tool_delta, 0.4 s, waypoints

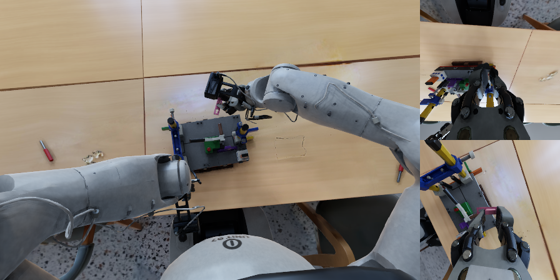R 36 692 275, -59 79 17, 27 0 96, 23. L -91 722 -21, 3 99 -15, -99 0 -17, 0. Camera 909, 0 98 21, 100 0 0

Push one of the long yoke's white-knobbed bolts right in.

R500500500500500500477 L497501520500500500500
